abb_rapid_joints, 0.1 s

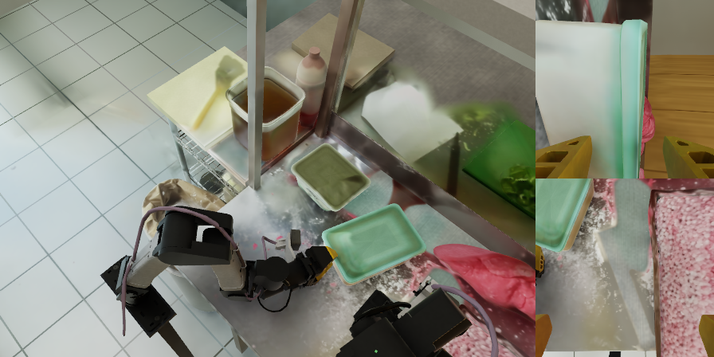R joints -13 76 98 -83 -6 -11, 277 -274 317, 51 0 -86, 0 -100 0, 94. L joints -45 123 40 73 -26 -94, 384 -54 70, 94 -32 -14, 13 -6 99, 45. Camera -11 -244 1056, 38 39 -84, 72 -70 0
T_ROB_R: MoveAbsJ [-12.7,75.9,98.3,-82.6,-5.9,-10.9], vmax, fine, tool0;
T_ROB_R: g_MoveTo 93.9;
T_ROB_L: MoveAbsJ [-45.4,122.8,39.6,73.4,-26.5,-94.0], vmax, fine, tool0;
T_ROB_L: g_MoveTo 45.3;

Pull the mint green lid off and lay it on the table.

T_ROB_R: g_MoveTo 94.0;
T_ROB_L: MoveAbsJ [-44.3,126.2,40.9,79.2,-22.9,-92.5], vmax, fine, tool0;
T_ROB_L: g_MoveTo 0.0;
